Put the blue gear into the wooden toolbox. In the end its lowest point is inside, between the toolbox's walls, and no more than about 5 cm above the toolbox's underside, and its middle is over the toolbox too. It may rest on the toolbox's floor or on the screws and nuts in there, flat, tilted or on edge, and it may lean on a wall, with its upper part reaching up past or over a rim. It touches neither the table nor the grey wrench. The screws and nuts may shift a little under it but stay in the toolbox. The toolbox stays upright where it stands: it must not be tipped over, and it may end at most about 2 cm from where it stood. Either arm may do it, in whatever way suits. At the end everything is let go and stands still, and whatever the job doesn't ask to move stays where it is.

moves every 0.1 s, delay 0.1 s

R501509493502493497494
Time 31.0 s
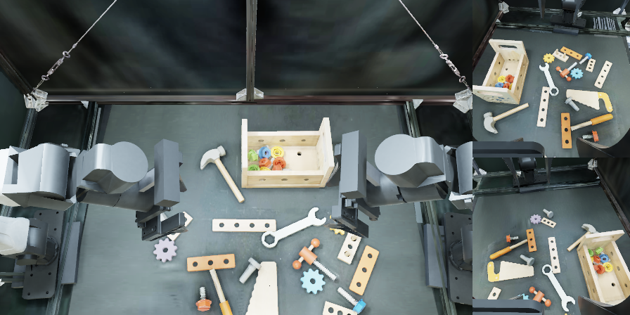C565 R537669301427568510516502599074 L474671301576565506507501400073

R502517487504485494494
R504528480506476489500
R506538473508469485500
R507546470508465481500
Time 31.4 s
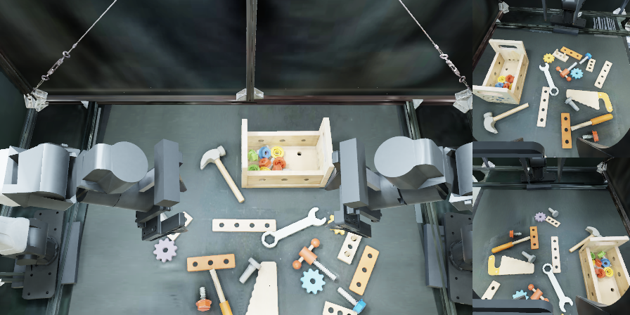C565 R537671298429571503500496600068 L474671301576565506507501400073

R507549471509463480500
R507548472509462481500
R506544473509462482500
R506542475509462483500
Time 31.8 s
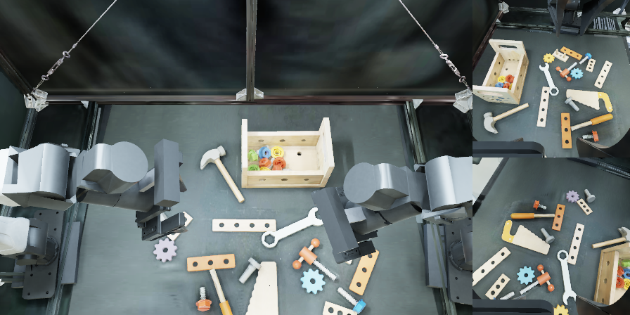C565 R539684290447584487463491593068 L474671301576565506507501400073

R504539477509462484500
R502536478508462486500
R502536480508462486500
R502540482508462486500
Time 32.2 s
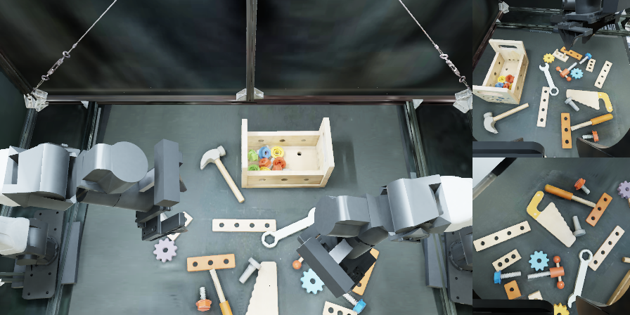C565 R541695283470593480431494572068 L474671301576565506507501400073

R502542484508462486500
R502547489506469488500
R502550493504475491500
R503544496502485494500
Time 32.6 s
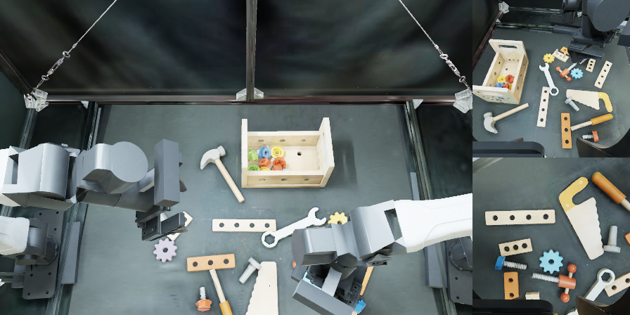C565 R539707280487597479411498546068 L474671301576565506507501400073

R510541497502491493500
R513530497501495493500
R513522498501496493500
R512517498500497494500
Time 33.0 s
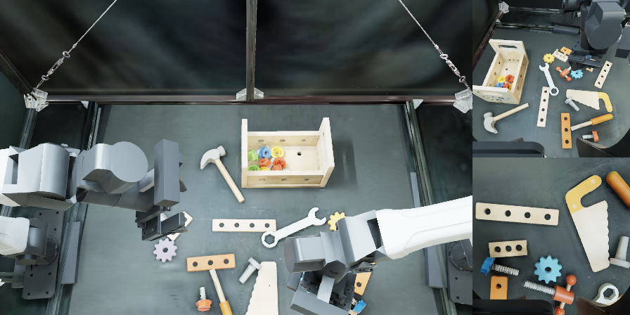C565 R539713279489597480409498541068 L474671301576565506507501400073

R512517498500498494500
R512517498500499494500
R513517498500499493500
R511514498500499494500
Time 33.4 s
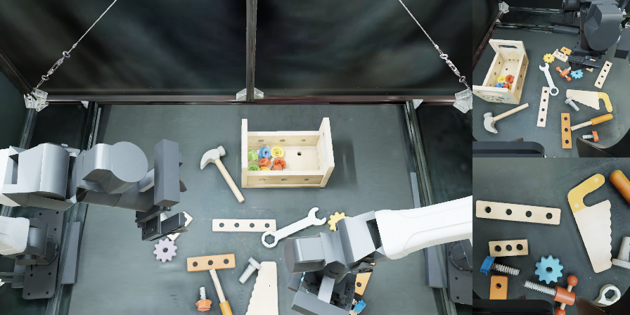C565 R540715280490597480408499540068 L474671301576565506507501400073

R506507498500499497500
R503503498
hold
hold
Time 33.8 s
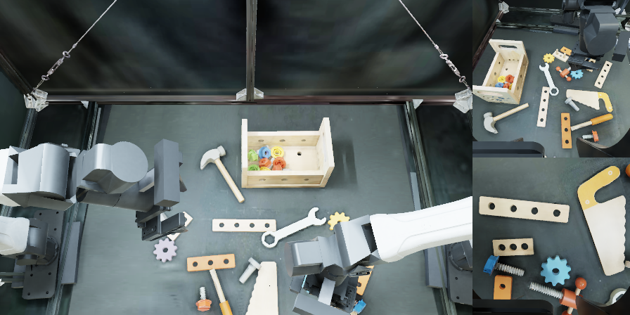C565 R542718279494598480408502539068 L474671301576565506507501400073

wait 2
R495507495
R490514491
R490523490
R492526492
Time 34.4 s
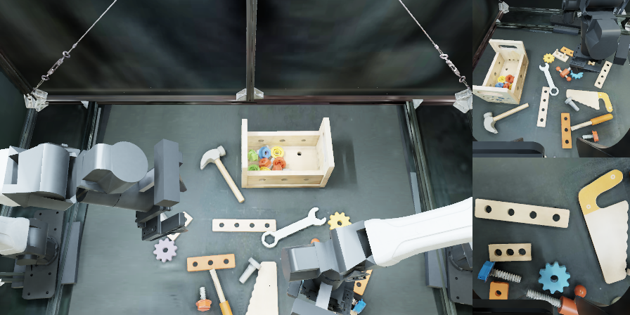C565 R540721277494598479407502537068 L474671301576565506507501400073

R497523496
R502521500500503498500
R502516501500503498500
R501513501500503499500
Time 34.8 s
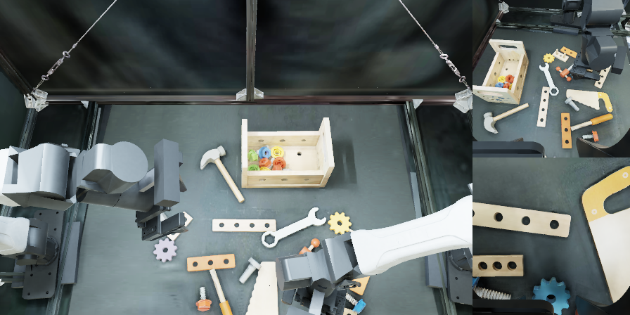C565 R538729275494598479407502536068 L474671301576565506507501400073

R500508501
R501504501
R502504501500502499460
R502504501500502499460
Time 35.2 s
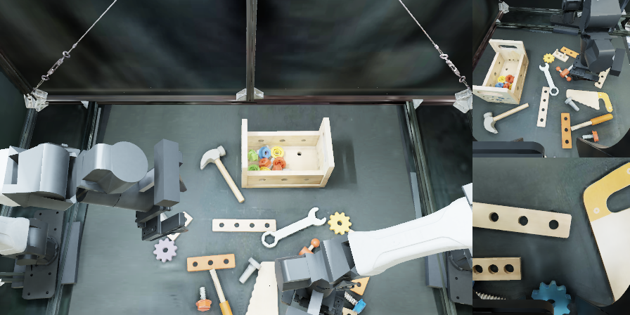C565 R538731275493598479407502537060 L474671301576565506507501400073

R503504501500502498460
R503504502500502498460
R503504502500502498460
R503504502500502498460
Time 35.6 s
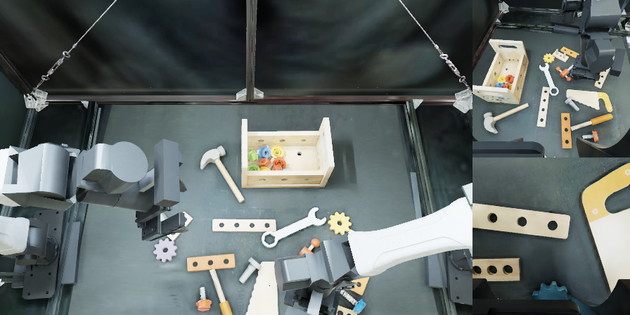C565 R537731275493598479407501537049 L474671301576565506507501400073

R503494502500503498490
R503483502500504498490
R500462503500511499490
R494441503500518502490
R483425515500525507490
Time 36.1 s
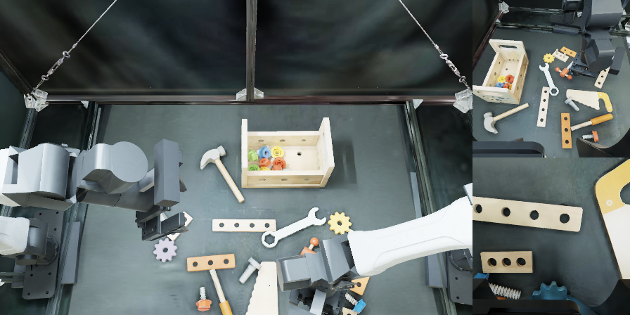C565 R543728276502598480409510540049 L474671301576565506507501400073

R475417527500530511490
R476431549501534510490
R480448565502536508490
R485465575503536505490
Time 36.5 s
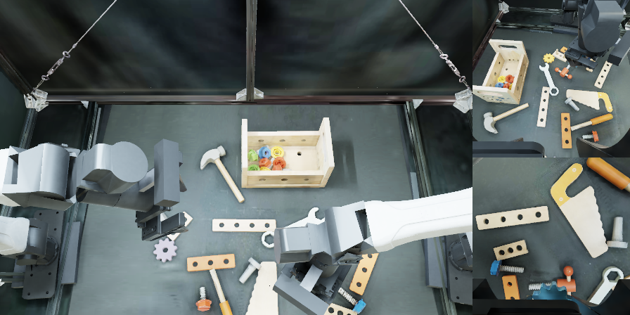C565 R538708284493598480422508563049 L474671301576565506507501400073

R486472577503535504490
R486477578503534504490
R487483578503534502490
R490485579503533501490
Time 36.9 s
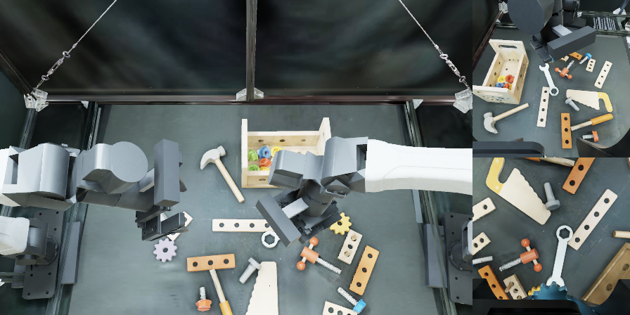C565 R535700311484598486453505588049 L474671301576565506507501400073

R490485579503533501490
R490486579503532501490
R491489579503531501490
R493505564503526501490
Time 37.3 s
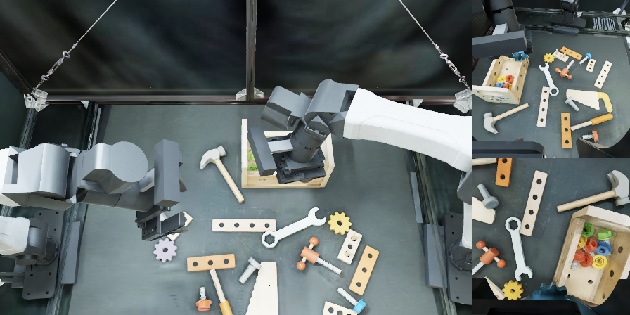C565 R532698333481598491479505598049 L474671301576565506507501400073

R496519550502521501490
R499522529502514500490
R500518516502509500490
R503508508501506499490
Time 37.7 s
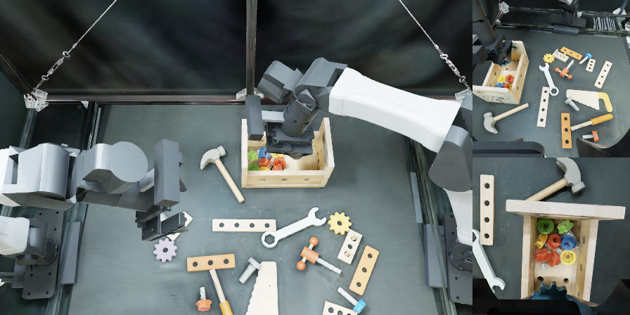C565 R530705347479598496496503600049 L474671301576565506507501400073

R506503506501506498490
R505500507501505499490
R505500507501505499490
R505500507501505499490
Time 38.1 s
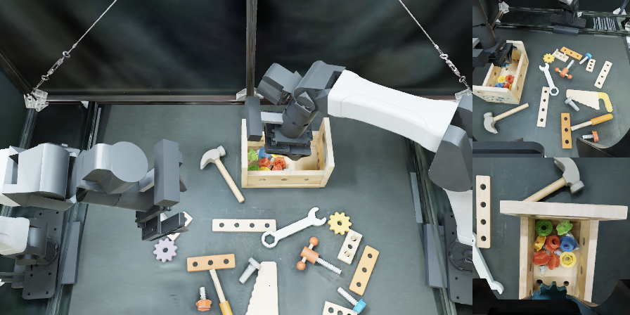C565 R530706347479598496498503600049 L474671301576565506507501400073

R505500507501505499490
R504500506501504499490
R503500505501503499490
R502500503
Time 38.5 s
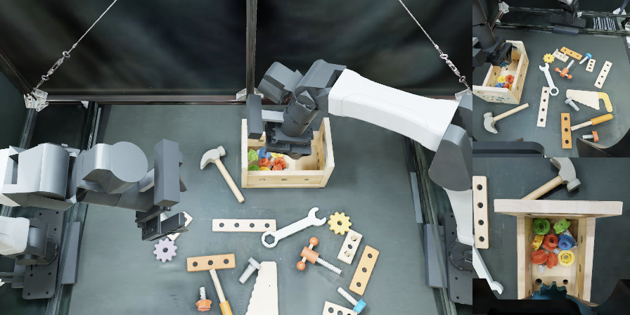C565 R531706348479598497501503600049 L474671301576565506507501400073

hold
hold
hold
R506507501500500498490
R512515502500500495490
